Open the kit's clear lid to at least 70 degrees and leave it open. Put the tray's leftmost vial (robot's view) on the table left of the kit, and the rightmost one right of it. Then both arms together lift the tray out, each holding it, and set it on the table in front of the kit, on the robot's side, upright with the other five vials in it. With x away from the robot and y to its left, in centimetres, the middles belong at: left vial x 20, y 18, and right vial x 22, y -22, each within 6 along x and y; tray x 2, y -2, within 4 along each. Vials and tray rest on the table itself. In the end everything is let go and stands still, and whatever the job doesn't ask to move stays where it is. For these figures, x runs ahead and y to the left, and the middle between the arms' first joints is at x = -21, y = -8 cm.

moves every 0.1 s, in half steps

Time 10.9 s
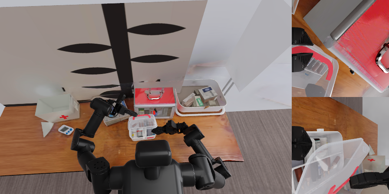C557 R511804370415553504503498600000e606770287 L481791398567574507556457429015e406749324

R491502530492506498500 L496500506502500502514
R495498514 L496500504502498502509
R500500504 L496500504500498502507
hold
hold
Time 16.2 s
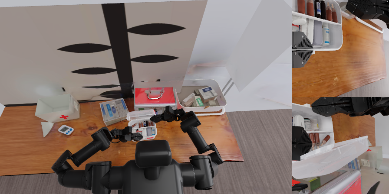C557 R508792389416554503504501600000e599769307 L492808358573566516512511401003e386751289

R500498506 L500500506
R500498504 L500500506
L500500506
L500500506
L500500506
L500500506
L500500506
L500500506
L500500506
L500500506
L500500506
L498500506
L498500506
R500500502 L500500508
R500500504 L500500510
R500500506 L499500514
R500500508 L497500516
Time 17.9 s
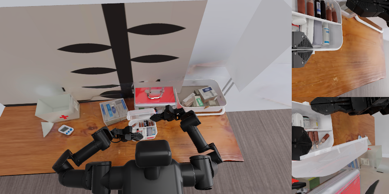C557 R508791390415553504505500600000e599769308 L492808359573566515512510401003e386751289

R500502504 L497500514
R500502502 L495500514
L495500512502498502519
L495500512502498502519
R500504498 L496500510502498500515
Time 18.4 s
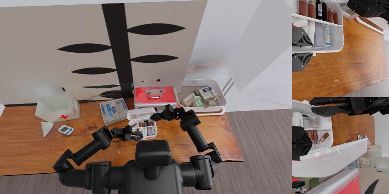C557 R508791391415553504505500600000e598769309 L492809360573567516512511401017e386752290

R500504496 L500498504500500500506
R500504496
R500504498
hold
hold
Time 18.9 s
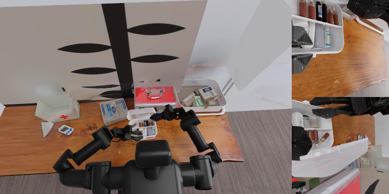C557 R508792391416553504505500600000e598769309 L491808361572567517513511401020e387752290

hold
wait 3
L502500502500500500480
R500500502 L502500504500500500480
R500500504 L500498510502498500487
R500498506 L497496518
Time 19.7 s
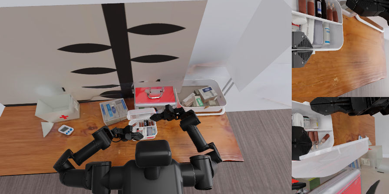C557 R508792391416554503504501600000e598769309 L492809359573567515511509401002e387752290

R500496506 L497496518
R500496504 L497496516
R500496504 L497496514504498500521
R500496504 L497496514504498500521
R500496504 L497498512502498500517
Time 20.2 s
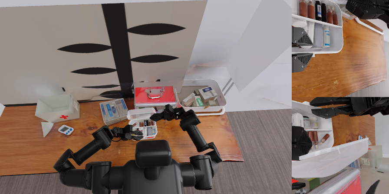C557 R508792391416553503504501600000e598769309 L492808361573567517513511401019e387752290

L498500502500500500507
hold
hold
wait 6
R503502484502498500500 L500494498
R506506468504496498500 L500488496
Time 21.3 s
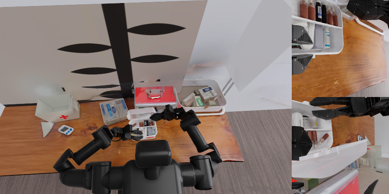C557 R508791390415553504504499600000e599769309 L492808361572567517513511401022e387752290

R508512460515480487514 L500478494
R508512462525464475507 L500474494
R510510462533454470506 L498468496500496500500
R512510461538448466500 L496462496498492500500
R516514459540446464506 L488458507498486500500
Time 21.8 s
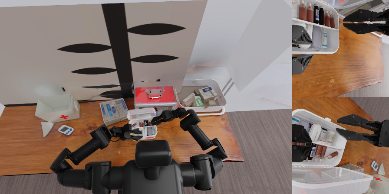C557 R511793382429570495471477593006e605763312 L491802360572567518516509402022e385749290

R520512461540446466506 L481460519496478500500
R528516467538448466509 L474470533496474500500
R533518476538448464506 L472478541496474502500
R534520494540448464508 L472490545494474502500
R533520512540448466506e508456542 L478494547496474500500
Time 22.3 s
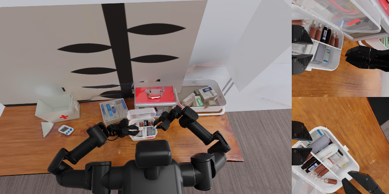C557 R518797377460591499420465549017e608754321 L483796370565569532540505408022e384747289

R521520529538448466500e491458556 L478504547496476500500
R508518540540448464500 L482508541494478500500
R484512539538450466500 L484510535496480500500e522532507
R472510535538450466500 L488508533498482500500e522530505
R467508526533456472500e457470552 L489512525496484500500
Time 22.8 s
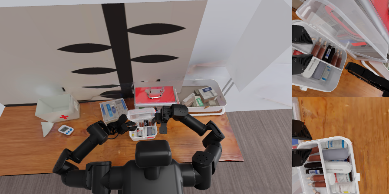C557 R517801387484596522401485497020e601747334 L479799379557571541556502417022e388753291

R467506518527462475500e464468544 L491510522496488500500
R477506513521470479500 L493508522498490500500
R480506507515478485500 L495504518498490500500
R492506502506490490500 L500500510
R498504496e498490506 L502496504
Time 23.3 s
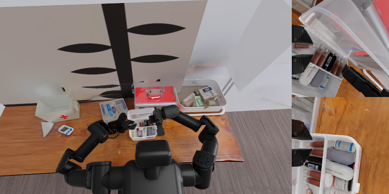C557 R512801390491594534403499477020e594743341 L477801383554572543562500422022e390756292

R502506496e504490504
R506506498
R506504496
R504504496
R502504496
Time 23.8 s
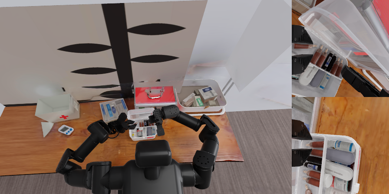C557 R512801390492594533403500477020e595742341 L477800383554572543562500422022e390756292

R502504498
hold
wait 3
R498514504500496500500 L502506510
R496526508500492500500 L503510518500504500500
R498518506 L503518518
